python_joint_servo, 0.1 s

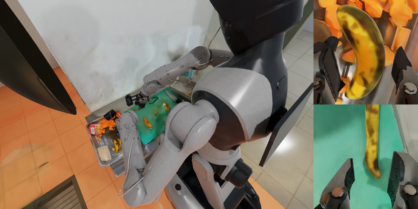R joints -175 112 132 -45 22 -5 34, 466 175 44, 23 32 -92, 93 -34 11, 38. L joints 90 -44 -79 -110 45 32 -56, 397 364 37, 49 9 -87, 19 -98 1, 53. Camera -110 461 859, 49 -39 -78, -62 -79 0
right.servo_j([-3.057, 1.948, 2.311, -0.791, 0.382, -0.084, 0.602])
right.gripper.move(0.038)
left.servo_j([1.574, -0.774, -1.373, -1.925, 0.780, 0.562, -0.983])
left.gripper.move(0.053)

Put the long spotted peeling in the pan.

right.servo_j([-3.060, 1.922, 2.301, -0.828, 0.368, -0.076, 0.538])
